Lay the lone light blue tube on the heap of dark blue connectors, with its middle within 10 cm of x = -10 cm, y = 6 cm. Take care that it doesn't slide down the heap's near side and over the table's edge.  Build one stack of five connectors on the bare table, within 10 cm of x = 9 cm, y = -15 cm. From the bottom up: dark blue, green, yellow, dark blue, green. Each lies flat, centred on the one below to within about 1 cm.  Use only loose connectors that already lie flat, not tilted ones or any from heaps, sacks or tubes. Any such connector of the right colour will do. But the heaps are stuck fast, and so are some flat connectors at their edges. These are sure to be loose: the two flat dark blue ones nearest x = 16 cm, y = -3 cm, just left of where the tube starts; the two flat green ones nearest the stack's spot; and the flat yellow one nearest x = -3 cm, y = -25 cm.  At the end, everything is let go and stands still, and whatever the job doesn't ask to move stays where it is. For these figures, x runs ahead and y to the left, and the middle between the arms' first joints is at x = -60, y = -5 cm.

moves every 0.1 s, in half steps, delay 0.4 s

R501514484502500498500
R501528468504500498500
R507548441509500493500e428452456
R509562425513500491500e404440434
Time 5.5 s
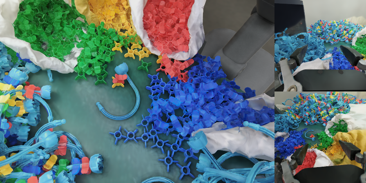C563 R496544401456561434417501556089e582489525 L603541274412526459457498590088e745551342

R510582413519500488500
R509588403521500484500
R513588394521498482500e377434354
R511588397522500482500e408410319
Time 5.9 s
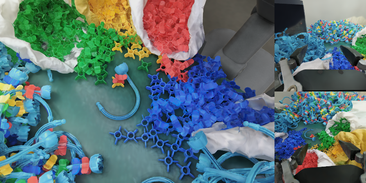C563 R495548395456563436418502558088e575486522 L603541274412526459457498590088e745551342

R505592403527500486500
R505592401525500486500
R504584407521500488500
R502574413517500490500
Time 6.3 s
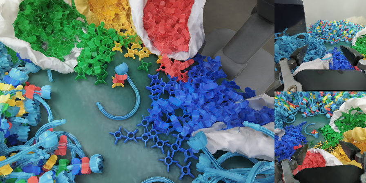C563 R497565375463577447420502560088e548475497 L603541274412526459457498590088e745551342

R502558436511500493500
R502544452508500495500
R502524476
R501508490e489512493
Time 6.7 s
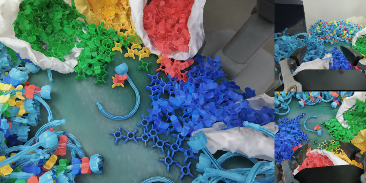C563 R497582356470587461421501561088e536466463 L603541274412526459457498590088e745551342

Re493508507
hold
hold
hold
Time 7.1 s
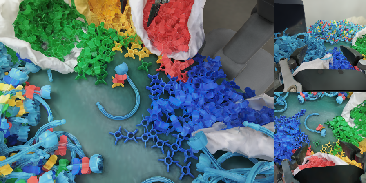C563 R497589348472589465421500562088e532467448 L603541274412526459457498590088e745551342

R502516482500494500460
R503532464500490500460
R506558437500478500460
R507572417500468500468
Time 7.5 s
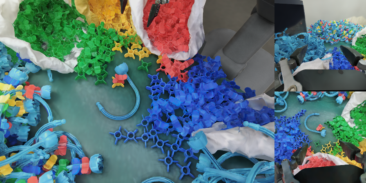C563 R497589348472589465421500562088e531469448 L603541274412526459457498590088e745551342

R508588407500462498480
R507594401502458500490
R504592409502462500500
R504582413500468498500
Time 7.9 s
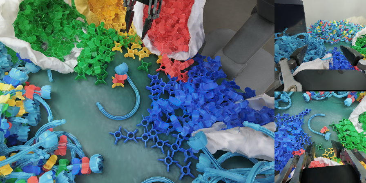C563 R498596339477589461414500551043e528473440 L603541274412526459457498590088e745551342

R500560436500480500500
R500544454500488500500
R502520474
R499506490
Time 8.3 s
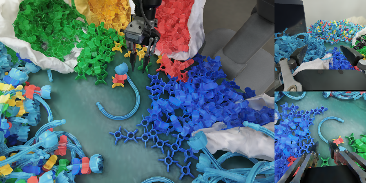C563 R500613319489589456403500524029e523486422 L603541274412526459457498590088e745551342

hold
hold
hold
R501520494
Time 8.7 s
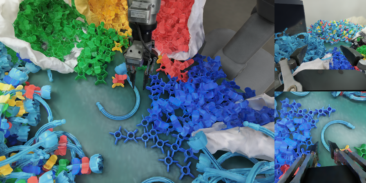C563 R500620312493589456401500517029e523494414 L603541274412526459457498590088e745551342

R499538490500498500500
R499554488
R497556484
R497550486
R499542490e489542493
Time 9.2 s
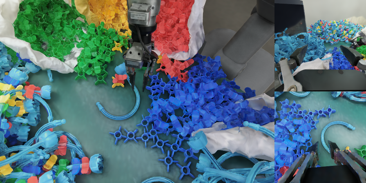C563 R500622311493589455401500516029e522495413 L603541274412526459457498590088e745551342

R497528492e488534501
R499518494
R498508498500500500471
R498502500500500500471
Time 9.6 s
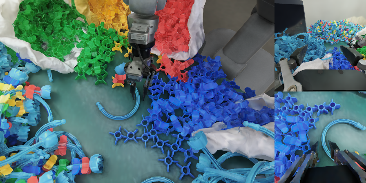C563 R500632308493589455401500515029e522503408 L603541274412526459457498590088e745551342

R500500500500500500481
R500502502500500500489e495506507
R500502502500500500489e495506507
R500502502500500500489
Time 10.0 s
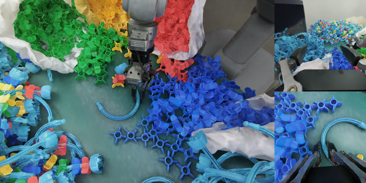C563 R499635307493589455401500515015e521507408 L603541274412526459457498590088e745551342

hold
hold
R505498506
R509496509
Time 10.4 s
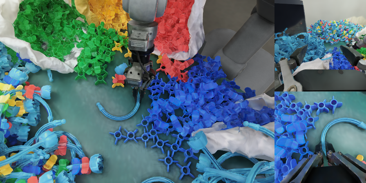C563 R499635306494589455401500515011e520507408 L603541274412526459457498590088e745551342

R513490511
R515482511
R508464505
R504448502
R506420499
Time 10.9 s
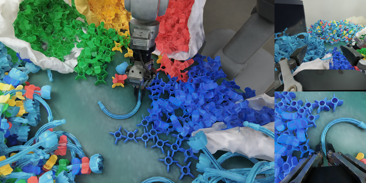C563 R501635308493589456401500515011e520506409 L603541274412526459457498590088e745551342

R510400499498502500490
R543402482498510500490
R576416469498518502490
R615452458500518500490
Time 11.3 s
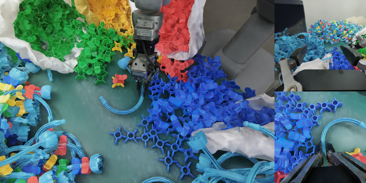C563 R503628310494590456401500515011e520501412 L603541274412526459457498590088e745551342

R626478453500518500490
R626498451498518500490
R626506451498520500490
R613514458500516500490e515542442
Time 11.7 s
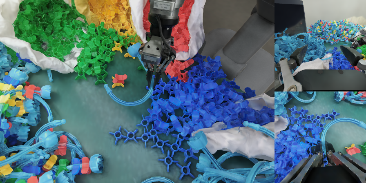C563 R512612307488590457404500526011e524491413 L603541274412526459457498590088e745551342

R605516463500510500490e506556451
R580514471500506496490
R562508476
R525500486e495526492
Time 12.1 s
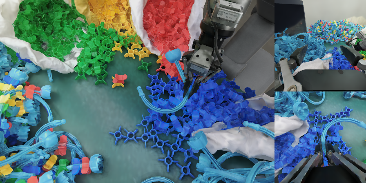C563 R535611298480589459409499542011e531490402 L603541274412526459457498590088e745551342

R509498493e488522501
hold
R498498496
R498498496
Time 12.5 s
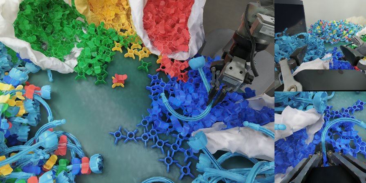C563 R548614294479590460411499545011e533497395 L603541274412526459457498590088e745551342

hold
hold
hold
hold
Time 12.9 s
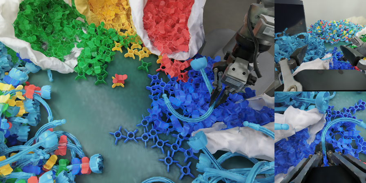C563 R549614293480590460411500545011e532499395 L603541274412526459457498590088e745551342

hold
R500506500
R500512500
R500514500e477542508
R500514500e471554511
R508518501
R508516499
R502514500e483544508
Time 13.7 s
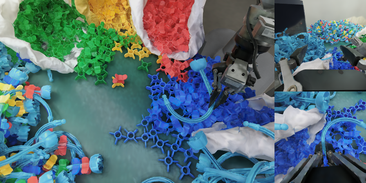C563 R549614293480589460411500545011e532500395 L603541274412526459457498590088e745551342

R502514500e479554512
R506518501
R506516499
R502514500e489542507
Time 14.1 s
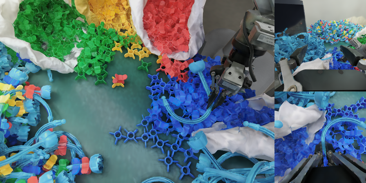C563 R549617293480590460411500545011e528507396 L603541274412526459457498590088e745551342

R502516502e487550509
R500500500500500500490
R500500500
hold
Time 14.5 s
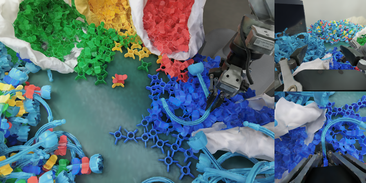C563 R548620293479589460411499545011e525515397 L603541274412526459457498590088e745551342

hold
R502502500500500498518
R502502500500500498518
R500502500500500500515
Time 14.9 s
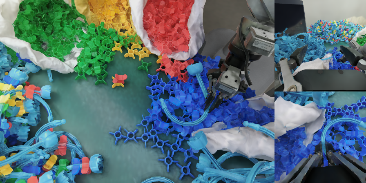C563 R548620293479589460411499545011e524520398 L603541274412526459457498590088e745551342

R500500502500500500505
hold
hold
hold
hold
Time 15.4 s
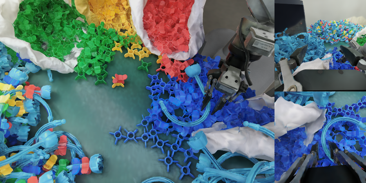C563 R548620293479589460410499545027e524520398 L603541274412526459457498590088e745551342

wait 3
R502484502
R502468504
R496446504
R489432507e486484525
R442452501496496502486e476492542
R405480492494494501486
R373502495494494503489
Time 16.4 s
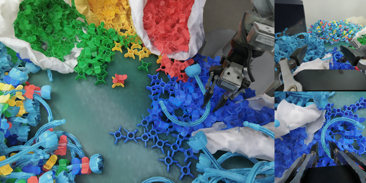C563 R548617294479589460411499545028e523518400 L603541274412526459457498590088e745551342

R367510494492492503500
R367518498494492503500e487480535
R367524500494492503500e494472523
R363526498495490507500
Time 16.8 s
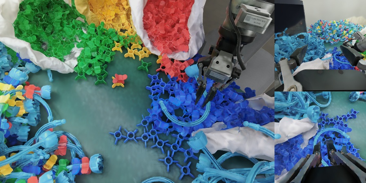C563 R540609293480588457409500541017e519516406 L603541274412526459457498590088e745551342

R363536500494492505500
R386548502496496502500
R404552502498498502500e508510479
R432540500498498500500e512500473
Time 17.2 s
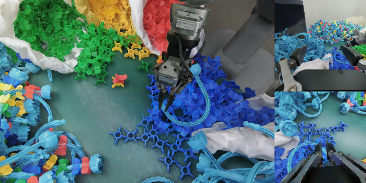C563 R512612290484584449405501532014e516515413 L603541274412526459457498590088e745551342

R446528503
R468512501
R490508501
R502504500
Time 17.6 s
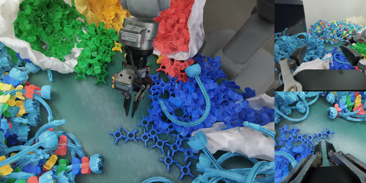C563 R492620290486582445404502527014e516518413 L603541274412526459457498590088e745551342

hold
hold
hold
hold
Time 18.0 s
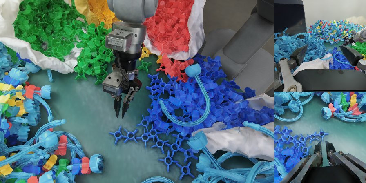C563 R486622290485582445404501527014e517518411 L603541274412526459457498590088e745551342

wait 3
R497516492
R495534484
R497542484
R497538484
R495528486
R495524488
R495522490
R497520490
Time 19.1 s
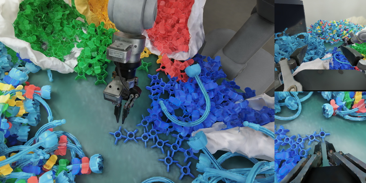C563 R486628287485582445404501527014e518523407 L603541274412526459457498590088e745551342

R497516490
R497512492
R498508496
hold
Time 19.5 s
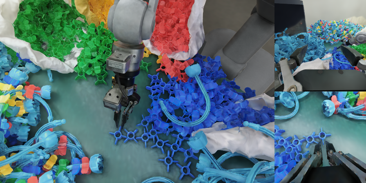C563 R485633285485582445404501527014e520527404 L603541274412526459457498590088e745551342

hold
hold
hold
R500498500500498500486
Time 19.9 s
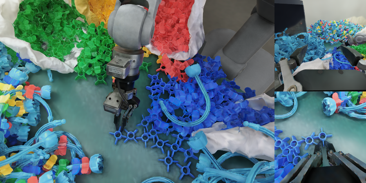C563 R485635283485582445404501527014e521529402 L603541274412526459457498590088e745551342

R500498500500498500486
R498498500500500502493
hold
R502480500
R500464500
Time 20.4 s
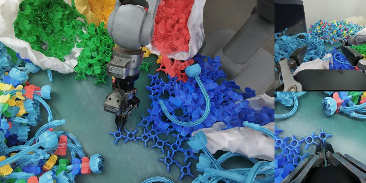C563 R485635283485582445404501527005e521529402 L603541274412526459457498590088e745551342

R493446513500508500498
R490438527500516500498
R490456545498520498498
R489480559498522498498
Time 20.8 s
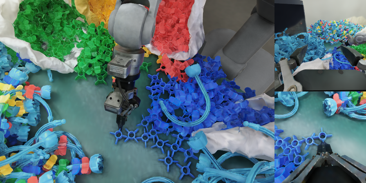C563 R485634283485582445404500526002e521528402 L603541274412526459457498590088e745551342

R493500555500516498498e487472535
R499500538500510498498e494472521
R496498520
R497500510
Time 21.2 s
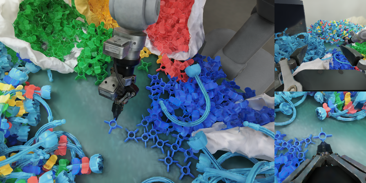C563 R482624290478582447408500538002e517521409 L603541274412526459457498590088e745551342

hold
hold
hold
hold
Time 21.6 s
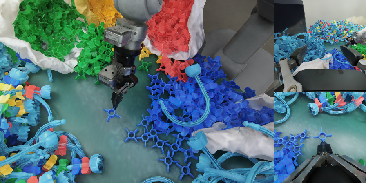C563 R482624297475582449410501544002e515517414 L603541274412526459457498590088e745551342

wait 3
R509504513500512502498
R518508526500524502498
R532522525500532498498
R530532519500538498498
R525542508500522498498
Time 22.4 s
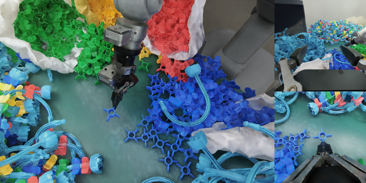C563 R481624297475582449410501544002e515517414 L603541274412526459457498590088e745551342

R522542496
R506532497
R502522498
R502516500
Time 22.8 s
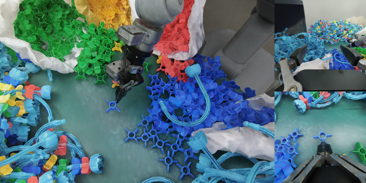C563 R483629304462582457425499566002e515519414 L603541274412526459457498590088e745551342

R502512500
R502506498
R504504498
R504502498
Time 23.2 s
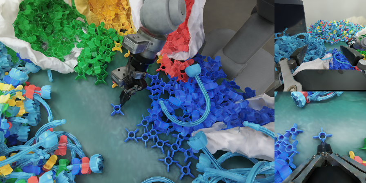C563 R485634303462582457426500567002e516523413 L603541274412526459457498590088e745551342

R502502498
R502502498
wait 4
R502500500500500500519
R502500500500500500519
R504484504500500500515
R507470505500500500505
R501446514502500498500
